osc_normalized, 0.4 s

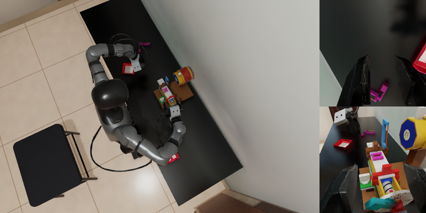R 285 -45 178, 18 96 -21, 98 -18 1, 58. L 254 290 85, 32 -11 -94, -91 24 -34, 30. Camera 87 -322 1257, 12 25 -96, 90 -44 0

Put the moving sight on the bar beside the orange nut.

[0.000, 0.000, 0.000, 0.000, 0.000, 0.000, -0.49, 0.027, 0.119, -0.042, 0.211, 0.031, -0.054, 0.30]
